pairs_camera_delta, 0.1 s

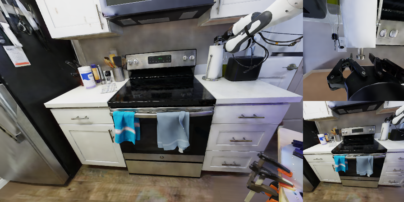R 573 -507 932, -1 -17 99, -100 10 1, 64. Camera 343, -8 -89 -45

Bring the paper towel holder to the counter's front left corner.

position x=-2 y=-4 z=+21 rotation rx=+0.6 ry=-0.3 rz=+0.6 grip=-1
